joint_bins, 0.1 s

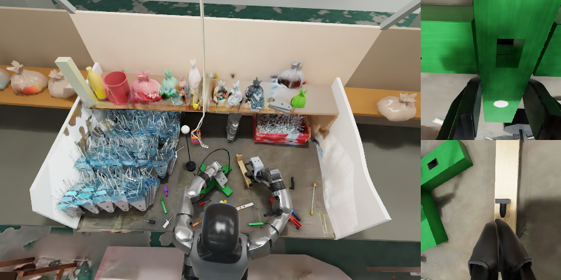R joints -77 -52 38 28 70 77 17, 362 -135 66, 33 45 -83, 41 -86 -30, 0. L joints -90 18 -82 58 17 -3 -75, 375 65 20, 18 19 -97, -75 66 -1, 36. Camera -134 31 1120, 56 4 -83, 7 -100 1

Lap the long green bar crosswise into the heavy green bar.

128 128 128 128 128 128 128 0 129 128 128 127 128 129 128 180
